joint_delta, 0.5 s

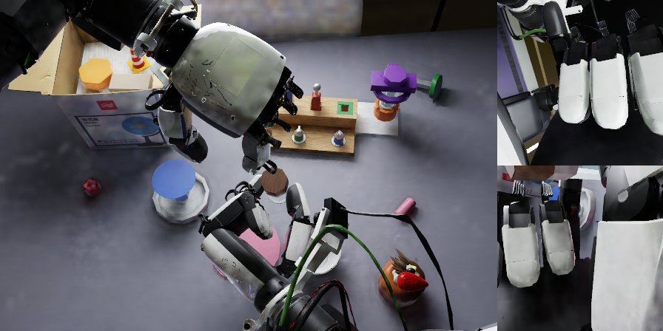R joints -47 -92 51 -141 -55 -35, 428 8 102, 82 -25 -52, -29 -96 0, 26, tips 40 97 68, 43 45 73, 22 73 5, 37 71 -9, 48 71 -25. L joints -5 -85 105 116 -92 -30, 410 58 219, -66 19 -73, -29 -96 1, 41, tips 44 -105 71, 44 -38 74, 22 -72 11, 34 -72 -3, 47 -70 -18. Camera 136 -7 712, 47 7 -88, 1 -100 -8

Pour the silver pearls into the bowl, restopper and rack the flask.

R551485604491595609492t500500500i500500500l500500500 L525552523495450551506t500501500i500500500
